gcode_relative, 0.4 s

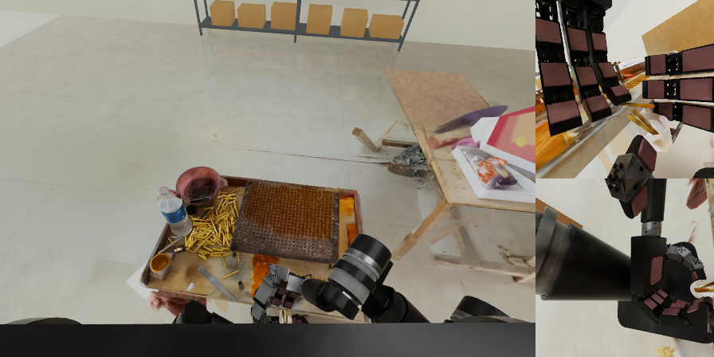R 246 0 147, 6 90 -43, -17 -41 -90, 117, tips -37 84 168, 68 210 227, 72 236 200, 67 252 166. L 278 -66 -27, 28 -25 -93, 4 97 -25, 33, tips -21 -98 159, -27 -145 160, -40 -148 123, -38 -167 96. Base. Camera 110 2 893, 64 -1 -77, 0 -100 1

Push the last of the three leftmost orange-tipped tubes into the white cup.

T1 G91 G1 X-0.6 Y-0.6 Z8.6
T1 M100 (middle) -1.1 0.2 0.2
T1 M100 (ring) 0.1 1.8 1.5
T2 G91 G1 X-1.4 Y-0.5 Z0.3 A-0.1 B0.2 C0.1 S31.2
